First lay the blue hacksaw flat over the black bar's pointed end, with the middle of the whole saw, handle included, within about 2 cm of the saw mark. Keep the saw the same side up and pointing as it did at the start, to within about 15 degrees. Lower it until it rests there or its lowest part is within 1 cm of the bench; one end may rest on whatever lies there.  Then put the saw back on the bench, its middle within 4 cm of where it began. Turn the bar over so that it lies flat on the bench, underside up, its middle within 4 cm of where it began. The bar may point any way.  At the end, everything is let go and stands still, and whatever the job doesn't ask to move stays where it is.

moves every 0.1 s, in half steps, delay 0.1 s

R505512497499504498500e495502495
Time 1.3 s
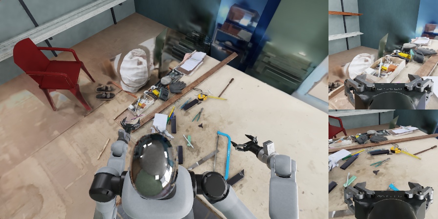C555 R606739365472561574593499537102e602707224 L441778431517529594599497484102e418772268

R519548485497512497500e479506483
R533592467492524494500e456512466
R536626447488532493500e434516455
R521642432490536492500e416520448
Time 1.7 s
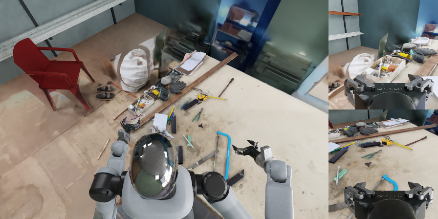C555 R614756359488566574598495521102e593709219 L441778431517529594599497484102e418772268

R504646422490540492500e399520446
R481636420492540492500e388520451
R461612430496538493500e384520458
R445586442499536496500e386518468
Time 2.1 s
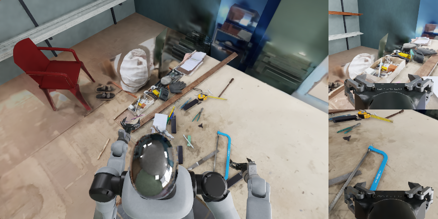C555 R614784343516570569599485491102e573712210 L441778431517529594599497484102e418772268

R441558458503534497500e395514478
R445534471506528498500e407510485
R454518483504520501500e430508492
R471506493502514501500e458506497
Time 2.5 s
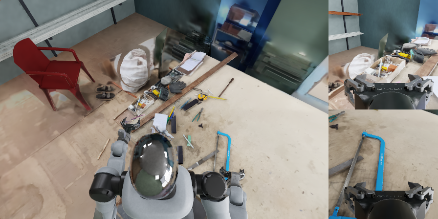C555 R605793336533568565594483471102e556714206 L441778431517529594599497484102e418772268

R486500502502506501500e484504500
R494498502
R498498501
hold
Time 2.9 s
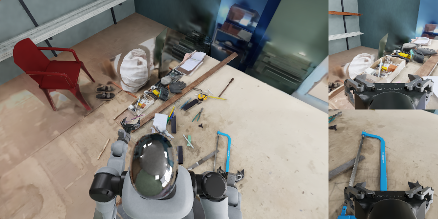C555 R603793336534568565593484468102e552715206 L441778431517529594599497484102e418772268

hold
R498512501500498500461
R498524501500498500461
R498528501500500500471e548486502
R498520501500500500490e560476501
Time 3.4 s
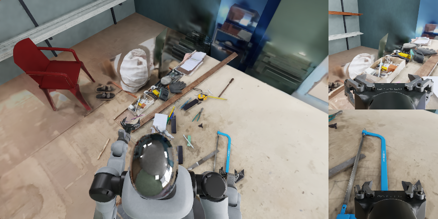C555 R604795336535567566593484467065e554715206 L441778431517529594599497484102e418772268

R493520498498496501468
R497516497498498501469
R499514498498500501479e540486504
R500512500500500500494e549482506
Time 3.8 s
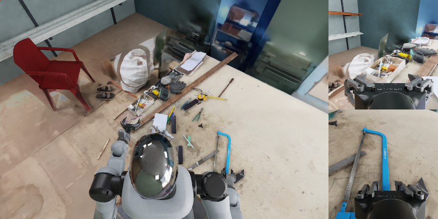C555 R603798336534567566593484468034e561712206 L441778431517529594599497484102e418772268

R496516499
R497516497
R500510500
R502504501e524492504
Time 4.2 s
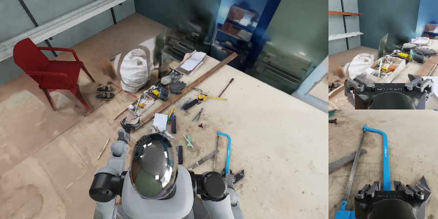C555 R602800336534568566594484469033e566710207 L441778431517529594599497484102e418772268

Re524490504
R498504499
hold
hold
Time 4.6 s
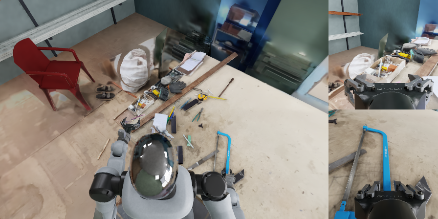C555 R603800336534567566594484469033e568710207 L441778431517529594599497484102e418772268

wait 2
R500502500500500500492
R500502500500500500492
R500500500500500500469
R501500502500500500473e513494503
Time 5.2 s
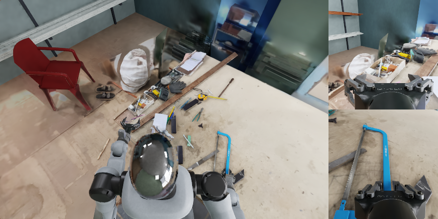C555 R603801336534568565594484469019e569710207 L441778431517529594599497484102e418772268

R501500502500500500482e513494503
R500500500500498500482
R500500500500500500482
R500476500
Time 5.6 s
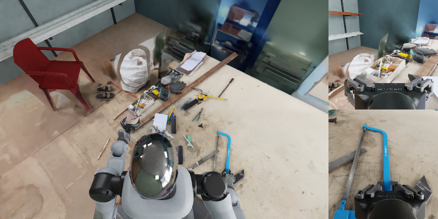C555 R603801336533568566594484469019e570708207 L441778431517529594599497484102e418772268

R500452500
R502440506
R498442509
R500464506e508472498
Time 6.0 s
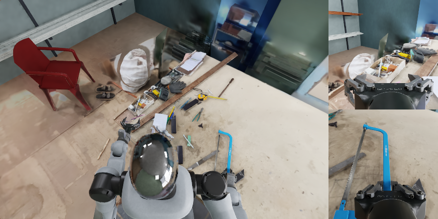C555 R603793335534569565594483469019e569704206 L441778431517529594599497484102e418772268

R500482506e513484501
R500490506
R500490508
R500490508
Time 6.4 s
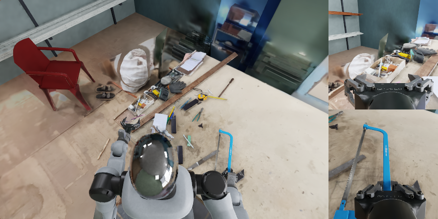C555 R603791335534568565594483469019e570701206 L441778431517529594599497484102e418772268

R500492506
R499496504
hold
hold
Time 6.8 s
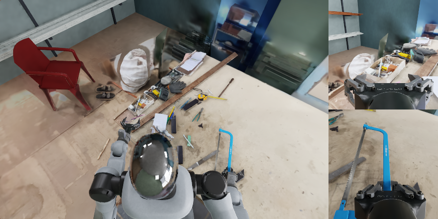C555 R603790336534568565594484469019e570699206 L441778431517529594599497484102e418772268

hold
R515508488e500490500
R558522452499500502490e499468496
R612530406495502503490e497442495
R654514377495504497490e495430495
R654488379496502493490e493434498
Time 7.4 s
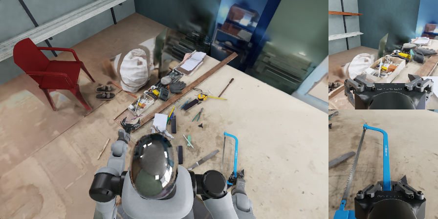C555 R620793323531568567594487470019e570693206 L441778431517529594599497484102e418772268

R610480409497502495490e494454500
R554490453e496480499
R514500484
R502502493
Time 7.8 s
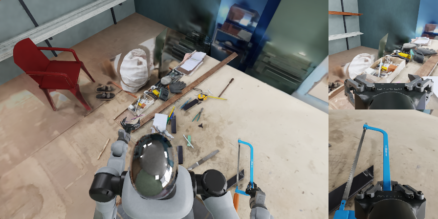C555 R633790312533568566594484470019e569686206 L441778431517529594599497484102e418772268

R502502493
R502502493
R503502495
hold
hold
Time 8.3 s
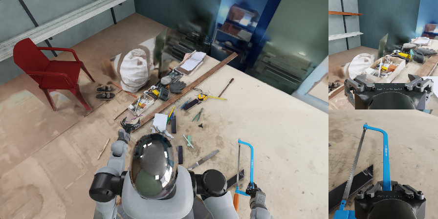C555 R633790312533568566594484469019e570687206 L441778431517529594599497484102e418772268

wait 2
R500518500e504514501
R500554500e513540503
R499564502e518548506
R499536504e511528503
R501510504
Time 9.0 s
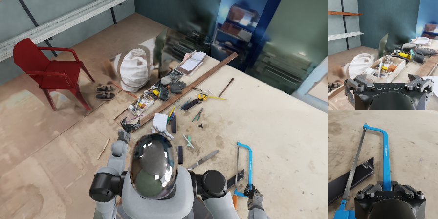C555 R633799311533568566594484469019e571692206 L441778431517529594599497484102e418772268

R500504500
R498504501
R498504501
R498504501
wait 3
R499480498e493486498
R499442498e480460495
R501424502e474452495
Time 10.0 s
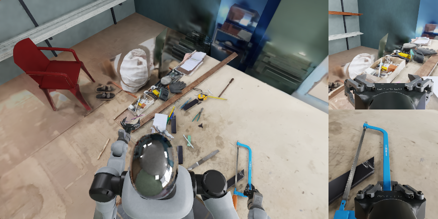C555 R633795311533569565594485469019e570690206 L441778431517529594599497484102e418772268

R502450508e484474496
R500482506
R501492504
R501492504
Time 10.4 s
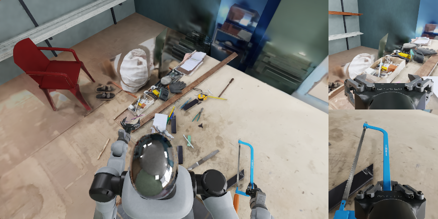C555 R633790311533568565594484469019e568686205 L441778431517529594599497484102e418772268

R501492504
R501492504
R502492501
R501496502
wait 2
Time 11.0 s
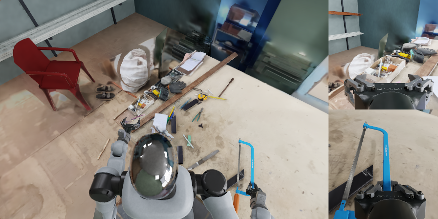C555 R633789312533568566594484469019e567688205 L441778431517529594599497484102e418772268

hold
R484508510e493512498
R443526536499500502490e482542494
R391536574498500507490e467580494
R364518610e458606499
R366486626506498500490e458612505
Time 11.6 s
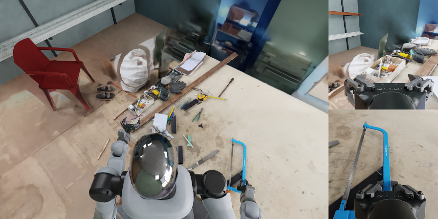C555 R617796323533571562594484469019e563699205 L441778431517529594599497484102e418772268

R392464615508498498490e464598512
R432464578508498498490e476566510
R470478537e489528505
R491496506
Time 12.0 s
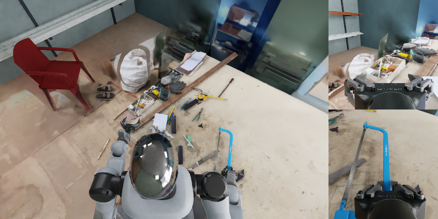C555 R602790338534567566594483469019e557713206 L441778431517529594599497484102e418772268

hold
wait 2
R498522501e501514504
R500562500e505534511
R500574500e506538513
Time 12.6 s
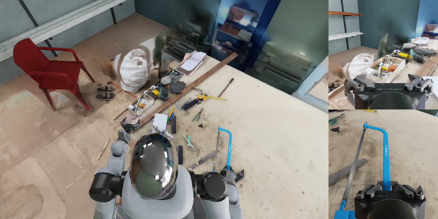C555 R602795339534567566594483469019e557715206 L441778431517529594599497484102e418772268

R498544499e506522507
R499512502
hold
hold
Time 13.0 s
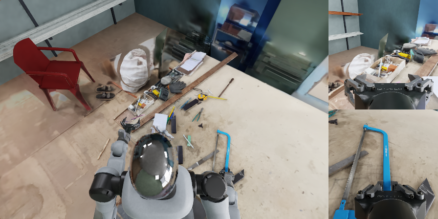C555 R602800338534568565594483469019e557719208 L441778431517529594599497484102e418772268

hold
R501500502500500500514
R500500500500500500512
R500502500500500500509
R501504496
R501504496
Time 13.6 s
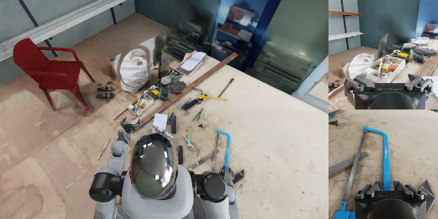C555 R602800339534567566594483469029e557719208 L441778431517529594599497484102e418772268

R501504496
R499504496
R499480498498500501520
R499456498498500501520
R501442504502500499528e537448490
